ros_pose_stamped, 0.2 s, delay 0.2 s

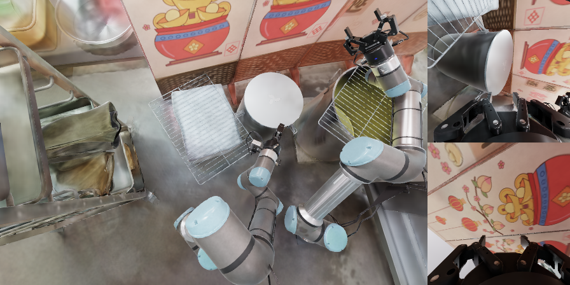R 796 -312 777, 74 59 33, 11 38 -92, 88. L 511 -108 436, 71 -58 -39, 45 -5 89, 56. Camera 293 288 1302, 21 -8 -97, -11 -99 6
right_pose: {position: {x: 0.7956, y: -0.3117, z: 0.7767}, orientation: {x: -0.488, y: 0.307, z: -0.268, w: 0.772}}
right_gripper: {position: 0.0876}
left_pose: {position: {x: 0.5109, y: -0.1085, z: 0.4360}, orientation: {x: 0.705, y: 0.448, z: 0.175, w: 0.522}}
left_gripper: {position: 0.0559}

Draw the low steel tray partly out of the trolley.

right_pose: {position: {x: 0.7956, y: -0.3115, z: 0.7766}, orientation: {x: -0.488, y: 0.308, z: -0.267, w: 0.772}}
right_gripper: {position: 0.0872}
left_pose: {position: {x: 0.5690, y: -0.0237, z: 0.4038}, orientation: {x: 0.646, y: 0.598, z: 0.177, w: 0.440}}
left_gripper: {position: 0.0562}
